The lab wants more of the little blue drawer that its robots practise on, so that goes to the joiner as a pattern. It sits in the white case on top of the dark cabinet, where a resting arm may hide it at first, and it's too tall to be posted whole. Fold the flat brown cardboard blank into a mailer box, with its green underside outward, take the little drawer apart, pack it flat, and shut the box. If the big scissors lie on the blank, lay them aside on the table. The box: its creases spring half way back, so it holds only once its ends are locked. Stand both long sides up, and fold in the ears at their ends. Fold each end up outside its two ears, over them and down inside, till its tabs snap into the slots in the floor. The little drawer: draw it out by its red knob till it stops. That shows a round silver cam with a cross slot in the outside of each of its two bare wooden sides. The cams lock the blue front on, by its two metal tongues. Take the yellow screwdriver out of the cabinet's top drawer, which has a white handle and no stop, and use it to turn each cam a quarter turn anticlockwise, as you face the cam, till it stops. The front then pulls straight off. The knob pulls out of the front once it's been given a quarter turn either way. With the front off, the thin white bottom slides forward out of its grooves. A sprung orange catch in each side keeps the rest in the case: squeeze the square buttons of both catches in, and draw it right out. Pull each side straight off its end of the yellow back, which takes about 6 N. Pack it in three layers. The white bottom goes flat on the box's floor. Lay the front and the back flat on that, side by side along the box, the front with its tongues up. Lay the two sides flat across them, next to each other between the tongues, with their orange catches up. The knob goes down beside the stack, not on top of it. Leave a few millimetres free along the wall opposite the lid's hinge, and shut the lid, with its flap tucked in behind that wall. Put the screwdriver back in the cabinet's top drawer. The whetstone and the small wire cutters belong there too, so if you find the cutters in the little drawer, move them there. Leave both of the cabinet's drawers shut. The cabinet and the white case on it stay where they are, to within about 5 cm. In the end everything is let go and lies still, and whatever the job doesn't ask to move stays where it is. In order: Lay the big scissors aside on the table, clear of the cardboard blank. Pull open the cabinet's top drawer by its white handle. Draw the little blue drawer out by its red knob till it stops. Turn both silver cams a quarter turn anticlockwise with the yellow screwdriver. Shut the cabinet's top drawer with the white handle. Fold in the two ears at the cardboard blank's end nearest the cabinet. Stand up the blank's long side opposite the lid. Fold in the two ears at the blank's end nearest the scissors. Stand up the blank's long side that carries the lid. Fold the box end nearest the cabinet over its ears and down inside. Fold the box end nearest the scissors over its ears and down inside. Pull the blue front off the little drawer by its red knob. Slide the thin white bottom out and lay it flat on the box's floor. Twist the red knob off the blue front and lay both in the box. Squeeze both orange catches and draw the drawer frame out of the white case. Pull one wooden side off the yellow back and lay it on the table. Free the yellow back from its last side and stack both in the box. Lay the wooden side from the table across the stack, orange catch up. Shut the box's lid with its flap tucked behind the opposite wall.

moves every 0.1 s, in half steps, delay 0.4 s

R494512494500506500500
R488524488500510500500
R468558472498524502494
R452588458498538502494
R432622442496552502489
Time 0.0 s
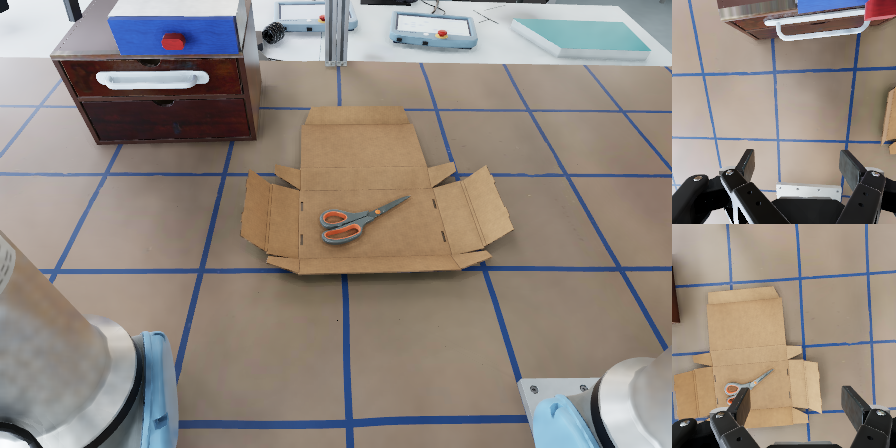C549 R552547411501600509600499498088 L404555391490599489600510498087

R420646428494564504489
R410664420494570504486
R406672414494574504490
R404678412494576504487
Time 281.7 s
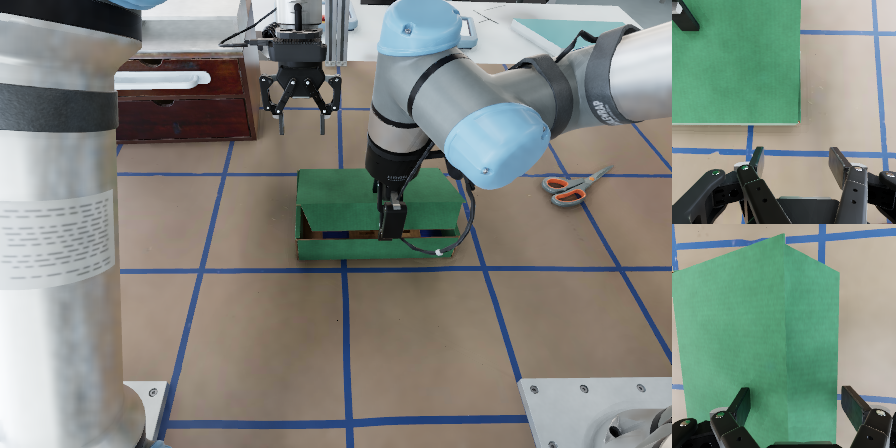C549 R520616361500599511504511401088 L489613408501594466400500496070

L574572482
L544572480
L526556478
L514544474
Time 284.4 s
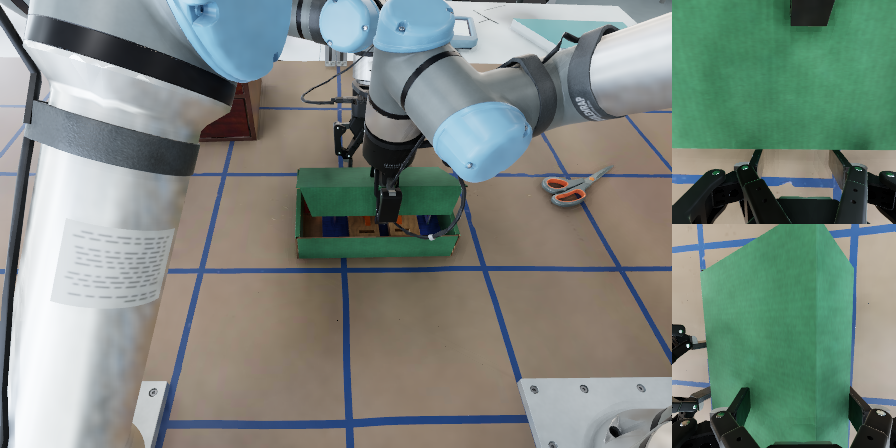C549 R519617371500599517504517402088 L518632403501594465400500496070

R500500504
hold
hold
hold
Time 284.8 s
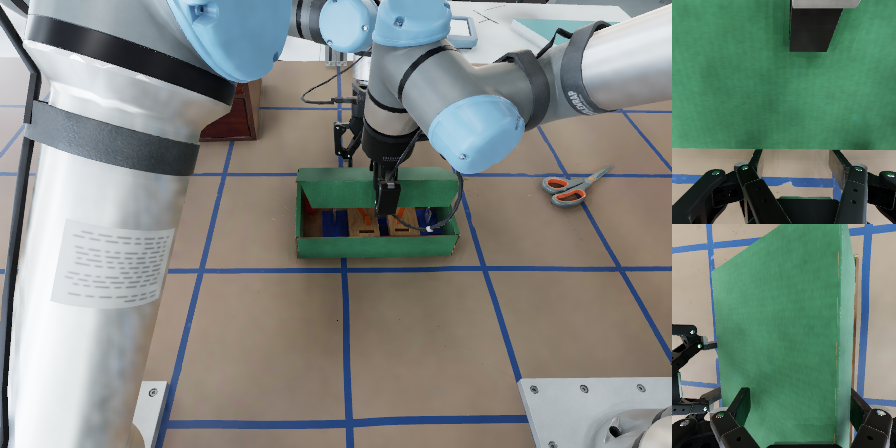C549 R519617374500598517504517402088 L518632403501594465400500496070

hold
R500508496498500500500
R500516494
R500526490494500500500
R500532488494500500500
R502536484494500500500
R502538480494500500500
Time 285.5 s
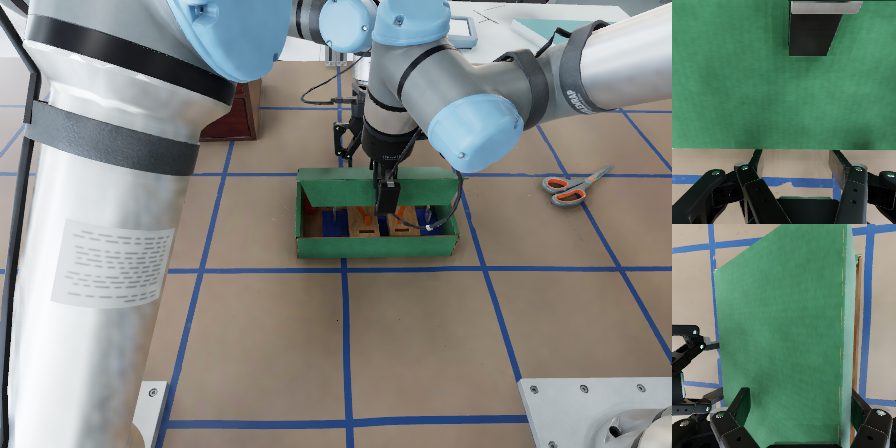C549 R519617375500598517504517402088 L518632403501594465400500496070

R502538478
R502534478
R500526482
R500518486
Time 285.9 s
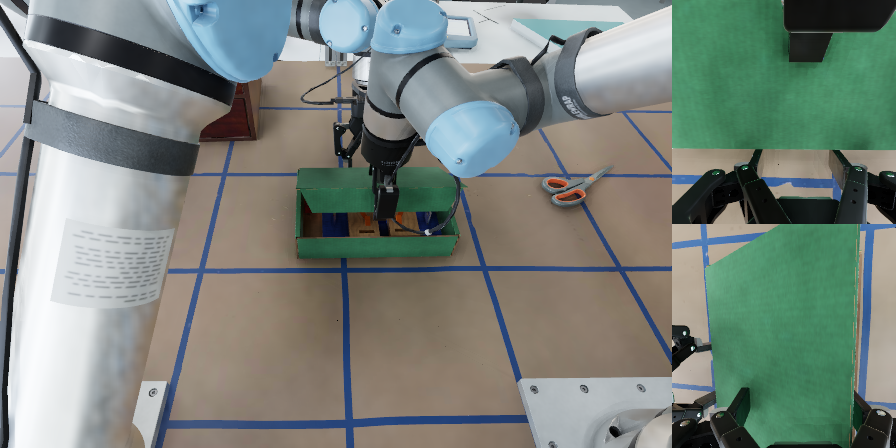C549 R519620374500599516504516401088 L518632403501594465400500496070

R500512490
R500506494
R500504494
R500504496
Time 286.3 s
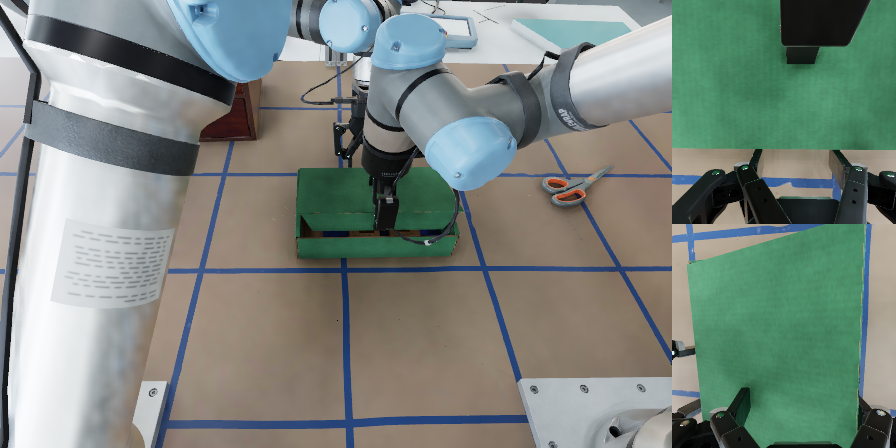C549 R519624372500599515504515401088 L518632403501594465400500496070

R500502496
hold
hold
hold
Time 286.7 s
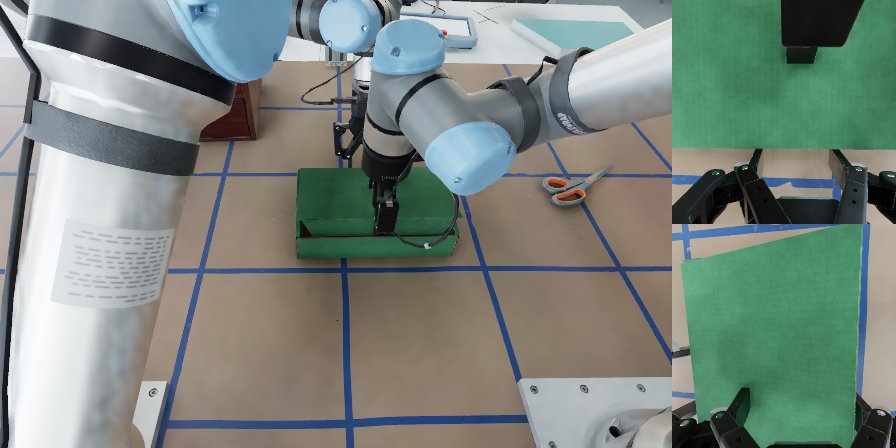C549 R519625371500599515504515401088 L518632403501594465400500496070

hold
hold
hold
hold
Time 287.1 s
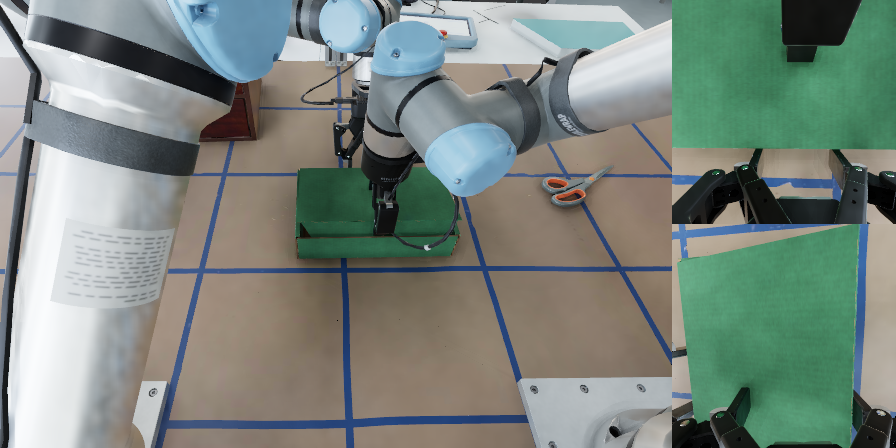C549 R519625371500599514504514401088 L518632403501594465400500496070

R500490492
R500482484
R500476462
R502472444
R502474428
R504478416
R504496428
R502512444
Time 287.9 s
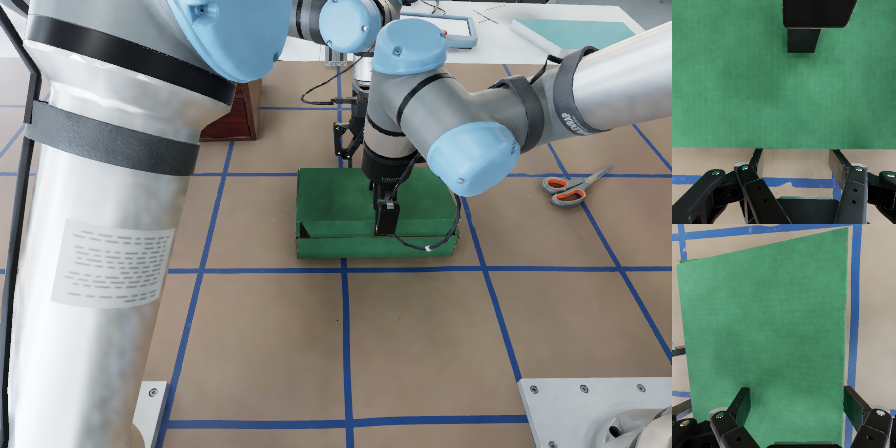C549 R519623369500599514504514401088 L518632403501594465400500496070

R502526464
R500536478
R500534488
R500532492
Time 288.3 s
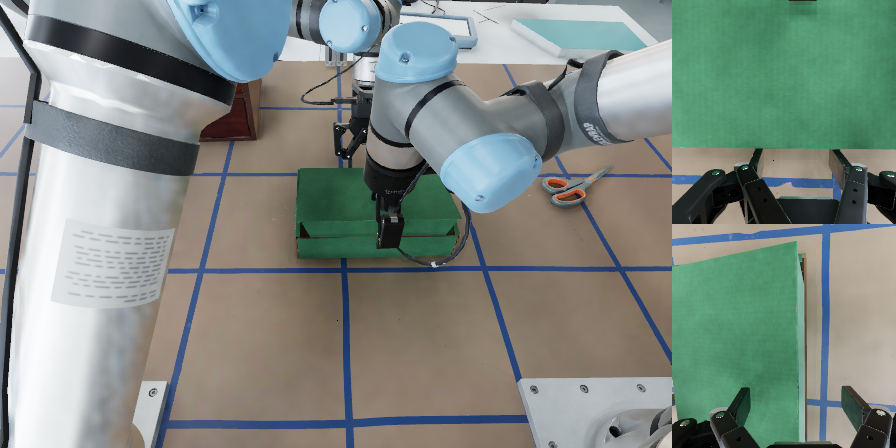C549 R520621361500599514504514401088 L518632403501594465400500496070

R500526496
R500520498
R500516498
R500514498
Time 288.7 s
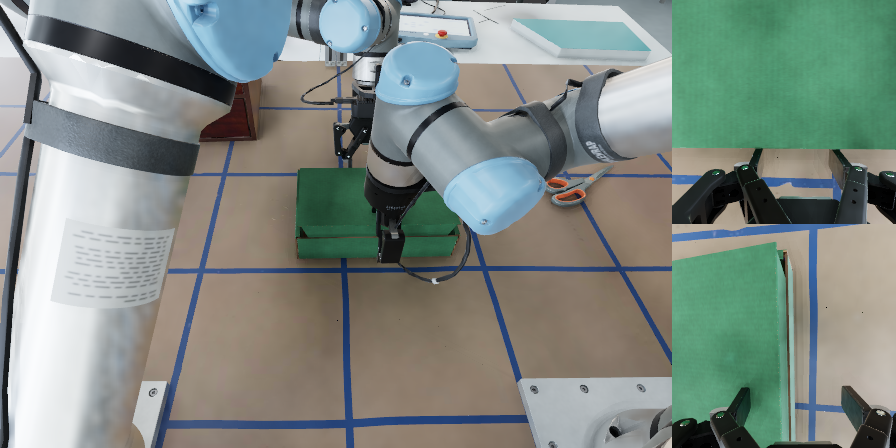C549 R520624357500599514504514401088 L518632403501594465400500496070

R500510498
R500508498
R500506500
hold
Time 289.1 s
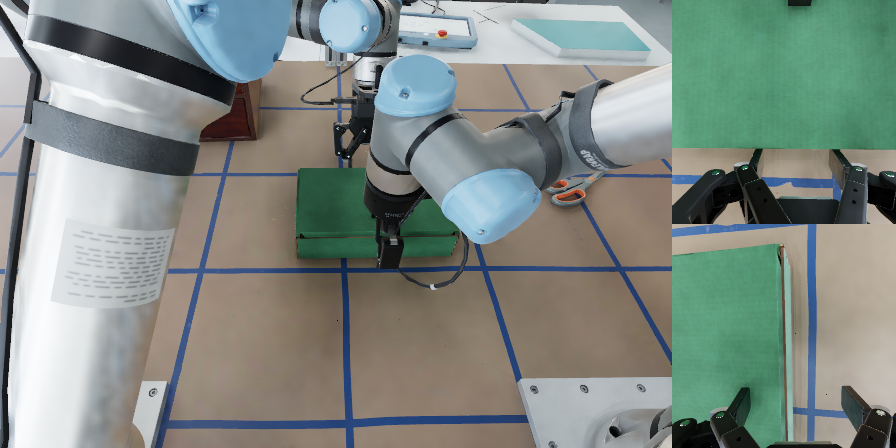C549 R520627356500599514504514401088 L518632403501594465400500496070

hold
R500486500 L500488508
R500472500 L500476514
R506434502 L496448528
